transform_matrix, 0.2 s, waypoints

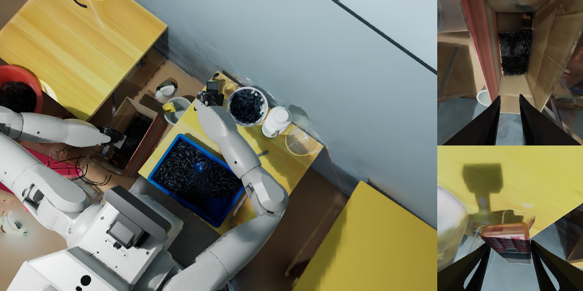R 622 128 563, 37 7 -93, -39 92 -8, 63. L 243 405 385, 13 2 -99, -13 99 0, 30. Camera 290 -124 1962, 13 8 -99, 59 -81 1
right matrix: -0.843 -0.393 0.369 0.622 -0.395 0.916 0.073 0.128 -0.366 -0.084 -0.927 0.563; gripper: 0.063
left matrix: -0.983 -0.128 0.133 0.243 -0.127 0.992 0.016 0.405 -0.134 -0.002 -0.991 0.385; gripper: 0.030

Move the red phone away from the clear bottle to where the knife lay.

right matrix: -0.844 -0.388 0.370 0.610 -0.388 0.918 0.077 0.124 -0.370 -0.078 -0.926 0.572; gripper: 0.043
left matrix: -0.983 -0.128 0.133 0.243 -0.127 0.992 0.015 0.405 -0.134 -0.002 -0.991 0.385; gripper: 0.031
